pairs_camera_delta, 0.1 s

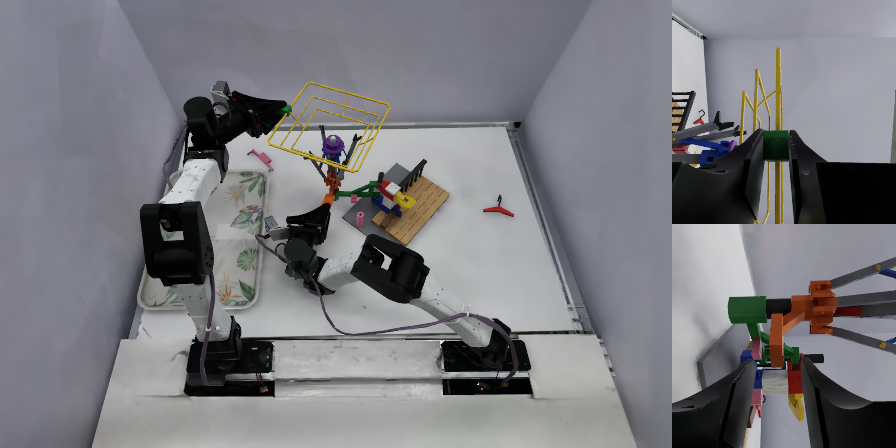R -33 -35 1027, 16 -86 49, 0 -50 -87, 38. L -132 -275 881, 72 -61 33, -2 -50 -87, 18. Camera 959, 0 -50 -87

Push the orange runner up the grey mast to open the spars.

R: position x=+7 y=-12 z=+6 grip=-5 | L: position x=+2 y=+14 z=-5 rotation rx=+0.9 ry=-2.8 rz=-2.9 grip=-18
